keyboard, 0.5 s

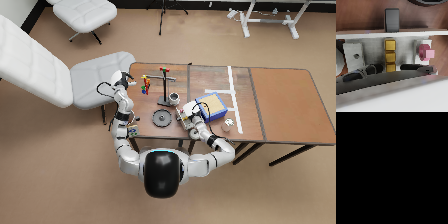R 139 1045 549, -5 99 12, -37 -13 92, 29, tips -20 113 170, -21 154 174, -20 111 95, -39 113 88, -57 125 83. L -192 840 675, 62 64 45, -55 -5 83, 20, tips 5 119 168, 5 151 171, 13 112 98, 34 115 95, 53 125 92. Camera 1067, 0 87 49, 100 0 0

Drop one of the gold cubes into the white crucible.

R> r2 w2 j1 x25 thumb 1 7 -3 index 0 -7 -3 L> z6
